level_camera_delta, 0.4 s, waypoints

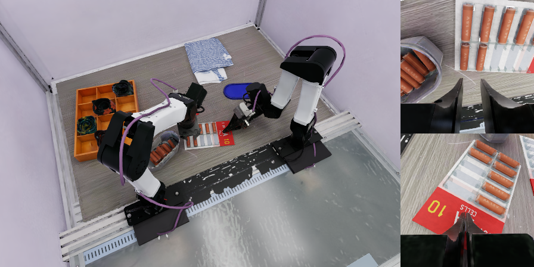R 105 852 522, -84 27 -46, -53 -25 81, 0. L -41 806 471, -2 95 32, 98 -5 21, 23. Camera 873, 0 86 51, 100 0 0

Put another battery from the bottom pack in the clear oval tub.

R517523492494503488500 L521511518500510499499
